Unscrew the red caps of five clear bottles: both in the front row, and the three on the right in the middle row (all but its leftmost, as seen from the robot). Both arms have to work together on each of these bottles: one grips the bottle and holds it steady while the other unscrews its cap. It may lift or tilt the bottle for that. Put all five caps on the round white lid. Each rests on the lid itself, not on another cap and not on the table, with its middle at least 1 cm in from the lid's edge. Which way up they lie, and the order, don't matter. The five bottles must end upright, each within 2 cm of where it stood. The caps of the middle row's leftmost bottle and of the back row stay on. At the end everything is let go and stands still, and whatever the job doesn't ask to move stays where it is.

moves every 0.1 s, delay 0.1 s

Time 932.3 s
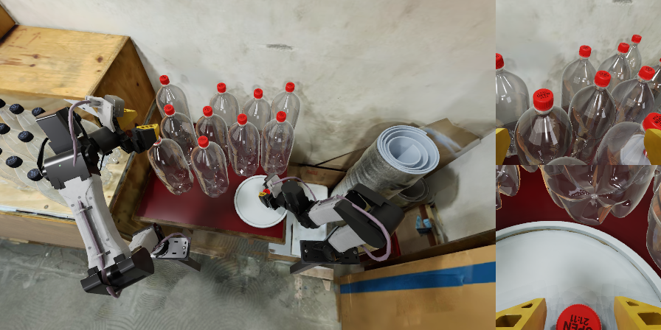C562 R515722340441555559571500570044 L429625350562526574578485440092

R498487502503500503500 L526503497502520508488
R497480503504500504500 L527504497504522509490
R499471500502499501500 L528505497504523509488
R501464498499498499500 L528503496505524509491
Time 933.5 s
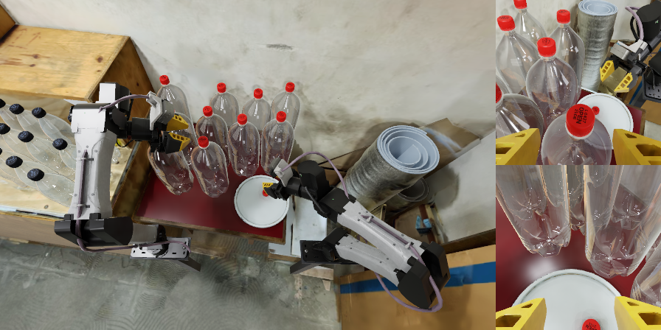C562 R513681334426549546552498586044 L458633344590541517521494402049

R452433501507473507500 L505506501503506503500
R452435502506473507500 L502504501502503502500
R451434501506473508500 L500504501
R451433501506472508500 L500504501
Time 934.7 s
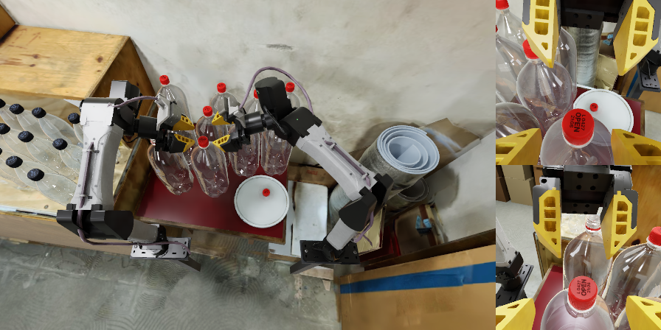C562 R471633344405531490487492599061 L460635344590543512513499401047

R493498500502489504500
R498493499502493504500
R500493499502495503500
R500494500501496502500
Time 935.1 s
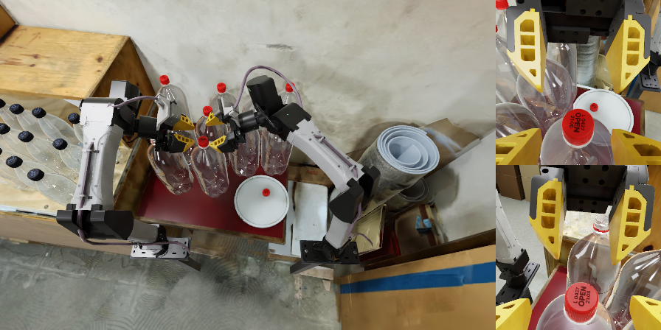C562 R468635344406530483479491597065 L460635344590543512513499401047

R500494501501496502500
R499495501500496502500
R499498502500497502500
R500501502
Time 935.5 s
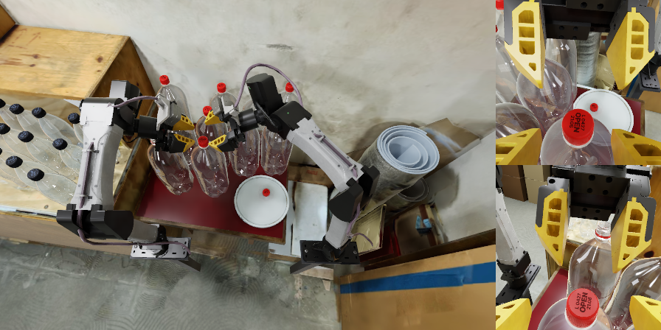C562 R468634344406529481477489597065 L460635344590543512513499401047

R501501502
R500500502
hold
hold
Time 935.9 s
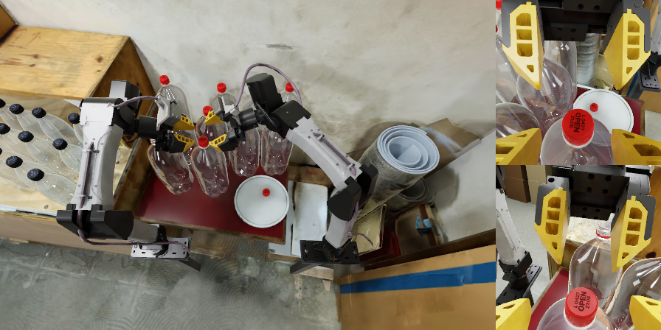C562 R468634344406528479476490596065 L460635344590543512513499401047

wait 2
R495503498
R489506496
R482516494499499499500
R478528494498500498500
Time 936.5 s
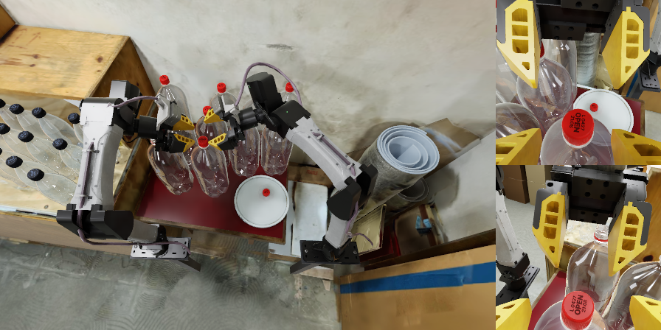C562 R467633344406527480476487596065 L460635344590543512513499401047

R481544495496500496500 L503503500501503498500
R488555497495501495500 L506506501501505497500
R494553500495502495500 L512511502501509496500
R497545498496502495500 L516517502499512494500
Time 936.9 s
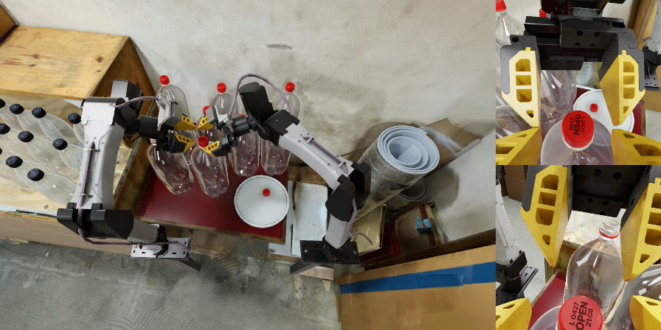C562 R462642344406526478474486595065 L461635344590542510511500401047

R498531497497502496500 L515519501498511497500
R499522496498502497500 L513519500498510499500
R499516496498502498495 L510513498499507500500
R499513495498502498495 L507511498499505500500
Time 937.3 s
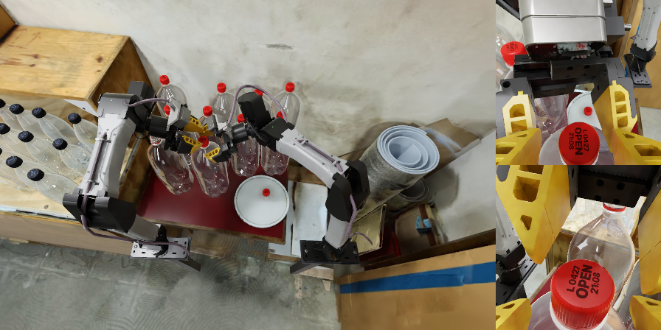C562 R462650344406527478474488596065 L466640345591541499499499400047

R500511495498502498495 L503508499499503500500
R500510495498502498495 L501507499
R500509495498502498495 L501506500
R500509494498502497495 L501505500
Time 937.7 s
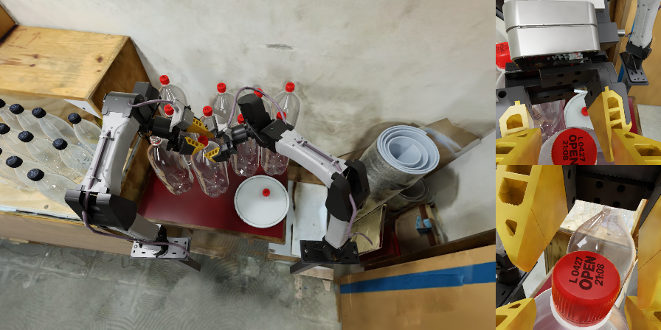C562 R462651344406526478474488596057 L467641345591541496496500400047

R501509494498501497495 L500505500
R501509494499501497495 L500505500
R500509494499501497495 L500505500
R501509495499502497495 L500505500
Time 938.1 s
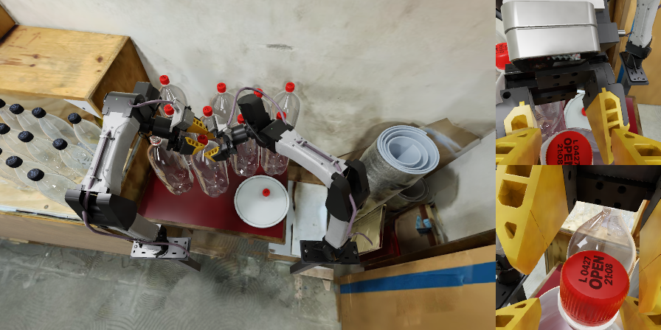C562 R462652344406526478474488596051 L467641345591541496495500400047

R501508498499502498495 L500503500
R500507500499502498495
R499507501498501498495
R499507501498501498508
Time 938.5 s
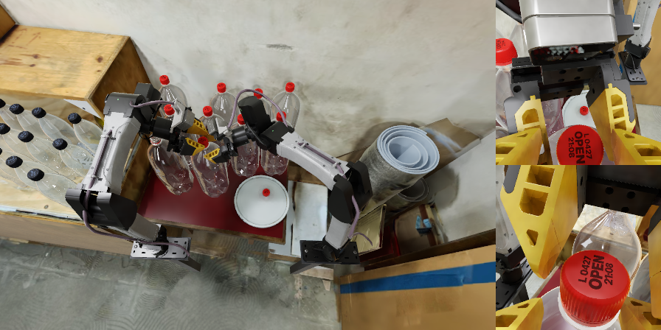C562 R462652342406527478474488596048 L467642345591541495495499400047

R499506502
R499506501
R499506501
R499506501
R499506501
R499506501
R499505501
R499505501
R499505501
R499505501
R499505501
R499505501
R499505501 L500500500500500500494
R499505501 L500500500500500500494
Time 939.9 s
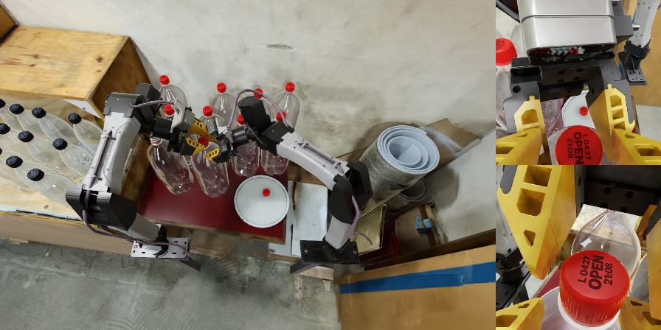C562 R462652342406527478474489596048 L467642345591541495495498400046

R499505501 L500500500500500500488
R499505501 L500500500500500500488
R499505501 L500500500500500500488
R499505500 L500500500500500501489
